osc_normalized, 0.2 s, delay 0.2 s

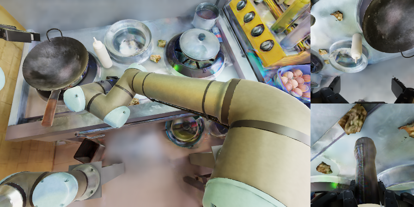R 434 102 158, 56 -43 -71, 60 80 0, 41. L 498 380 427, 60 -30 -74, 45 89 0, 88. Camera 74 12 774, 35 -5 -94, -13 -99 0

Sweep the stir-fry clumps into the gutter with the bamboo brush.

[0.102, 0.115, 0.006, -0.008, 0.001, 0.026, 0.98, 0.000, 0.000, 0.000, 0.000, 0.000, 0.000, -1.00]
